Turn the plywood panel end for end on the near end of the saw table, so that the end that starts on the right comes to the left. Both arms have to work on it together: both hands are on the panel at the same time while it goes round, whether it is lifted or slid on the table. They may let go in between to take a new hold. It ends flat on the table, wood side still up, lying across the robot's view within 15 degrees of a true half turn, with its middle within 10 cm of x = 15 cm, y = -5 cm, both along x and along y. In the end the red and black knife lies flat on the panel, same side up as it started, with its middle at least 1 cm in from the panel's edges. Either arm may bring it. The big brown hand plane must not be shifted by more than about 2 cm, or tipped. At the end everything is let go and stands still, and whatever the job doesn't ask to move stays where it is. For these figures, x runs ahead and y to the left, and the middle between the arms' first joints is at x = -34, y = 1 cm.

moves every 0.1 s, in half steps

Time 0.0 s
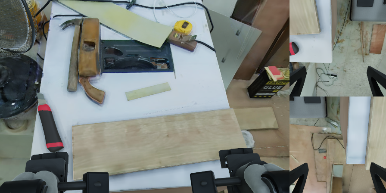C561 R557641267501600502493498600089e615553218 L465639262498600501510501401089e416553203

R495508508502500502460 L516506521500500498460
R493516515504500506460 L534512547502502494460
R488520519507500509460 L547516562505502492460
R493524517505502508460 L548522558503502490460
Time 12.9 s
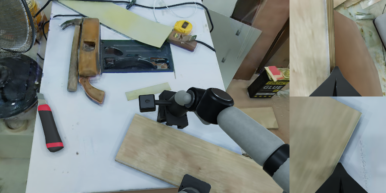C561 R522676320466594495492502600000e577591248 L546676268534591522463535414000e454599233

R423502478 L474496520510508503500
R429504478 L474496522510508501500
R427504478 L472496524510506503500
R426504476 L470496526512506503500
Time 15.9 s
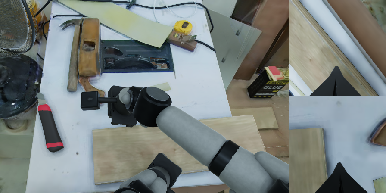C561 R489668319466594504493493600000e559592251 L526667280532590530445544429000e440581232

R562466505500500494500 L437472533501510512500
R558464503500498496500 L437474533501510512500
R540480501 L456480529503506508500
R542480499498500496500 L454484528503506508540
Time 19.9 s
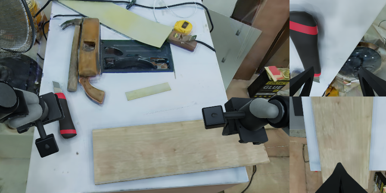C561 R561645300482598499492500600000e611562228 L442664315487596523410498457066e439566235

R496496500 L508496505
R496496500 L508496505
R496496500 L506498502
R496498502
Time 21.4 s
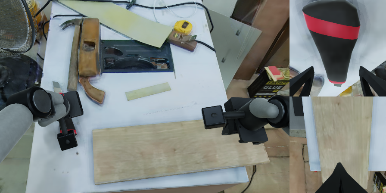C561 R560644300482598499492499600000e611562228 L452673325485593535406499465066e448575240

L500518498500500500460
L496506500502500500460
L494502500500498502460
L494502500500498502463
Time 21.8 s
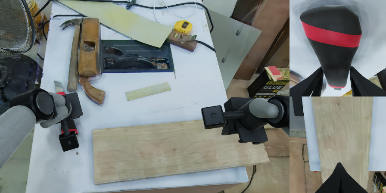C561 R560644300482598499492499600000e611562228 L453674325486593535406499465038e449576241

L494502498500500500463
L494502498500500500463
L494490498
L498478500
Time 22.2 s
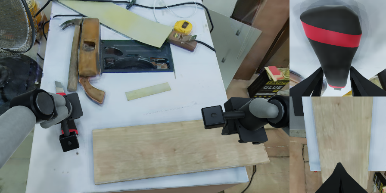C561 R560644300482598499492499600000e611562228 L454674325487593535406499465038e448575240

L510452497
L522426498
L514442503
L498472506
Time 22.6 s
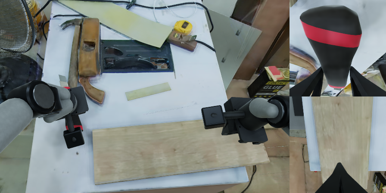C561 R560644300482598499492499600000e611562228 L458664325487593536406500466038e444569239

L486498499
L492504495
hold
hold
hold
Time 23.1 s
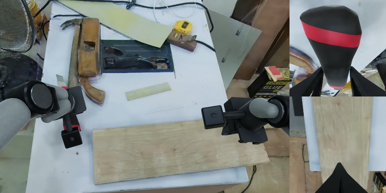C561 R560644300482598499492499600000e611562228 L457664324487593535406499466038e444568238

L521494488500488502490
L546486477500480500490
L568484471500480498490
L568478477502478500490
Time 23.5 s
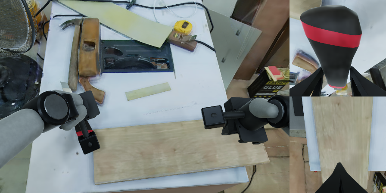C561 R560644300482598499492499600000e611562228 L466663319481593532412499453038e442568237

L568480473502478500490
L537490483500486500490
L539492483500486500490
L548490480502478502490
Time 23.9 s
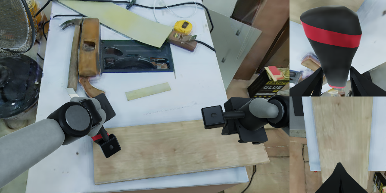C561 R560644300482598499492499600000e611562228 L474661315475592530420498440038e442567237

L575492468500478498490
L562494481500490496490
L554498482500488498490
L554502474500478502490
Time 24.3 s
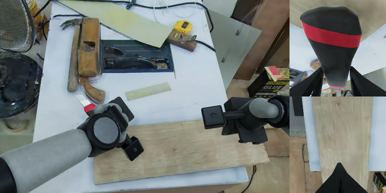C561 R560644300482598499492499600000e611562228 L484660311471592527429499429038e445569238

L573504464498478500490
L570500475498492496490
L560500479500490496490
L554504474500478500490
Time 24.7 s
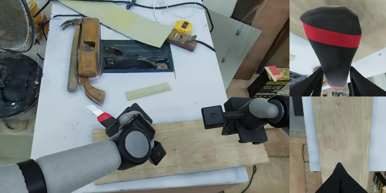C561 R560644300482598499492499600000e611562228 L495660305469592523439499421038e451572241

L571508465498476500490
L564506477500490498490
L556508482500488498490
L543514483502480500490
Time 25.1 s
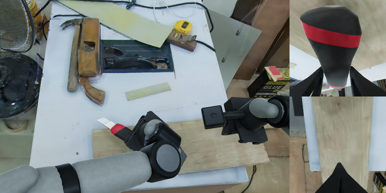C561 R560644300482598499492499600000e611562228 L505662300466592518451499413038e458577243

L554516480502484500490
L558512478500490498490
L533506491500494500490
L518510497502494500490
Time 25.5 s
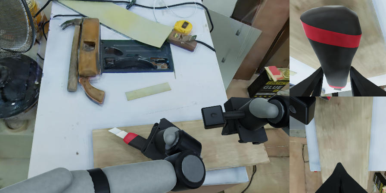C561 R560644300482598499492499600000e611562228 L514664297466593515458499409038e466580245

L512516497502492500490e528502504
L512520495500492500490e530502504
L520512498
L520502506504498498490
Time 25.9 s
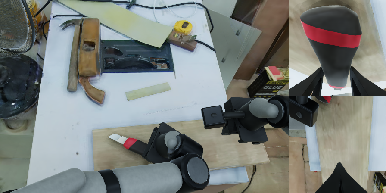C561 R560644300482598499492499600000e611562228 L515668295464593512462497407038e470581245

L514506503504496500490
L510504503
L508504503
L504506504
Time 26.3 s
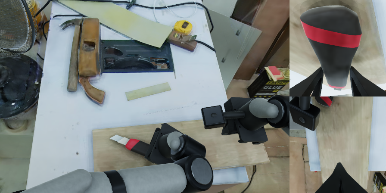C561 R560644300482598499492499600000e611562228 L516669295464593512464498407038e472582245

L502510504
L504506504
L502506502
L502506502
L502506502
L502506502
L500506500
L500506500
